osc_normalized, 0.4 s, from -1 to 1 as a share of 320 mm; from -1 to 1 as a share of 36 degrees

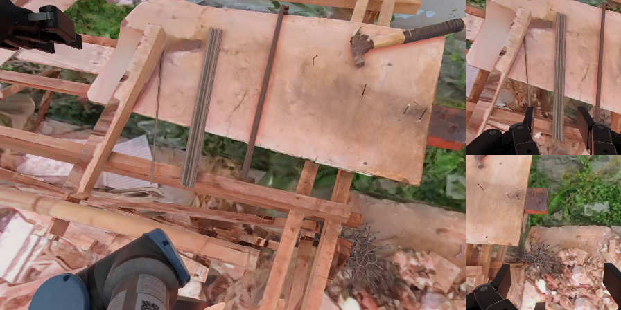R 370 -385 415, 44 1 -90, 2 -100 0, 88. L 372 384 438, 50 0 -87, 21 -97 12, 46. Camera 99 -14 776, 39 23 -89, 27 -95 -13

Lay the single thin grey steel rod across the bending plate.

[0.000, 0.000, 0.000, 0.000, 0.000, 0.000, -1.00, 0.003, 0.002, -0.002, -0.014, 0.002, 0.018, 0.44]
